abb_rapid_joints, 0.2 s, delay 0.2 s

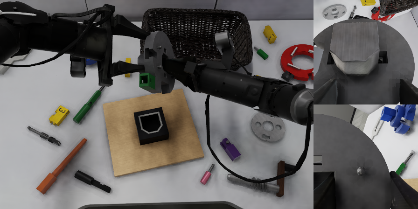R joints 22 101 -50 -59 -48 101, 367 -25 194, 47 86 -22, 31 -39 -87, 46. L joints -13 97 -75 -71 60 -53, 354 30 259, 16 -88 -45, 93 -1 36, 56. Camera -9 9 698, 50 -1 -87, -1 -100 1
T_ROB_R: MoveAbsJ [22.2,101.0,-49.6,-59.2,-47.5,100.8], vmax, fine, tool0;
T_ROB_R: g_MoveTo 45.7;
T_ROB_L: MoveAbsJ [-13.2,97.3,-75.0,-71.5,60.1,-52.8], vmax, fine, tool0;
T_ROB_L: g_MoveTo 56.1;

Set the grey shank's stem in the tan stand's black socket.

T_ROB_R: MoveAbsJ [22.0,100.4,-50.0,-58.8,-48.7,100.7], vmax, fine, tool0;
T_ROB_R: g_MoveTo 0.0;
T_ROB_L: MoveAbsJ [-6.7,84.6,-63.5,-64.6,59.0,-50.3], vmax, fine, tool0;
T_ROB_L: g_MoveTo 57.5;
